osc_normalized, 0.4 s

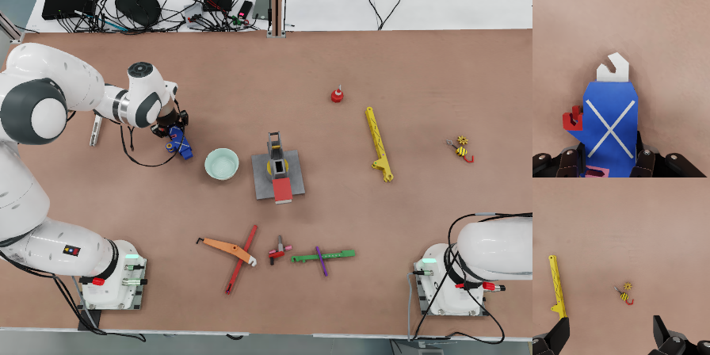R 534 -640 504, 3 -2 -100, 3 -100 2, 89. L 480 388 13, 0 0 -100, 53 -85 0, 47. Camera -124 9 1060, 38 3 -93, 2 -100 -3

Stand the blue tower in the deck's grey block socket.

[0.000, 0.000, 0.000, 0.000, 0.000, 0.000, -0.99, -0.003, 0.004, 0.011, 0.000, 0.001, -0.004, 0.85]
